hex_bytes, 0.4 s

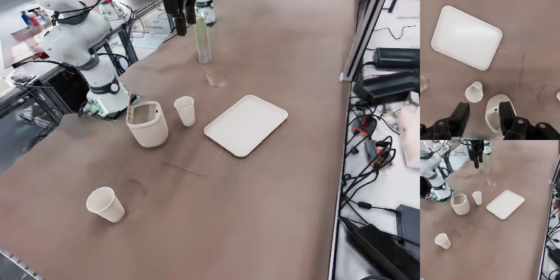R -85 214 577, -7 100 4, -35 1 -94, 40. Camera 651, -9 75 66, 99 12 0

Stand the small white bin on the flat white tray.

56B959C807BC71F5E55D1
